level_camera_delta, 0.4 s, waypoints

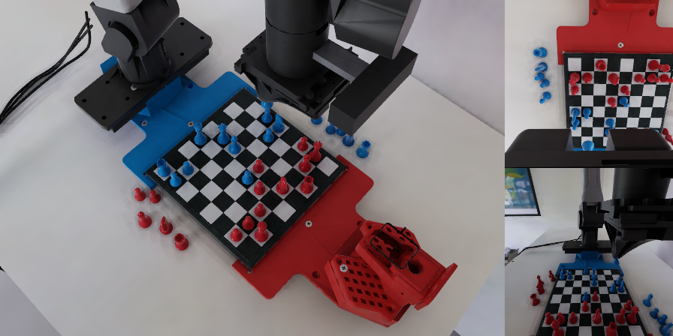R 17 440 323, 6 100 -4, -67 1 -74, 5. Camera 560, 0 89 45, 100 0 0

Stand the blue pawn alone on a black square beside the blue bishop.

R539580561504492508495
